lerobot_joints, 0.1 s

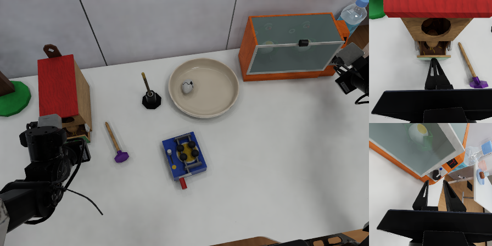R joints -21 112 -59 -23 14 -50, 471 -471 95, 86 -10 -50, 26 -77 59, 36. L joints -9 100 -40 -18 8 -9, 387 289 44, 71 3 -70, 4 -100 0, 0. Camera 82 49 673, 44 -8 -89, -18 -98 0
{"right_j1.pos": -21.4, "right_j2.pos": 112.5, "right_j3.pos": -59.2, "right_j4.pos": -23.3, "right_j5.pos": 13.7, "right_j6.pos": -49.9, "right_grip.pos": 37, "left_j1.pos": -9.1, "left_j2.pos": 100.5, "left_j3.pos": -39.9, "left_j4.pos": -18.2, "left_j5.pos": 8.0, "left_j6.pos": -8.9, "left_grip.pos": 0}

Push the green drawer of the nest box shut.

{"right_j1.pos": -21.4, "right_j2.pos": 112.5, "right_j3.pos": -59.2, "right_j4.pos": -23.3, "right_j5.pos": 13.7, "right_j6.pos": -49.9, "right_grip.pos": 37, "left_j1.pos": -7.9, "left_j2.pos": 105.0, "left_j3.pos": -46.3, "left_j4.pos": -16.4, "left_j5.pos": 7.3, "left_j6.pos": -8.2, "left_grip.pos": 0}
